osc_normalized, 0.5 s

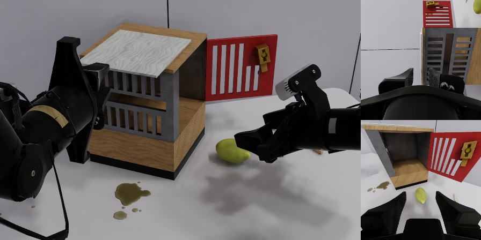R 406 -235 76, 81 46 -37, 50 -87 1, 70. L 411 0 196, 80 -60 -2, -1 1 -100, 26. Camera -233 103 509, 82 -27 -50, -32 -95 0

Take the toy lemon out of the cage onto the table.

[0.001, -0.003, 0.020, 0.000, -0.004, 0.000, -0.40, 0.000, 0.000, 0.000, 0.000, 0.000, 0.000, 0.47]
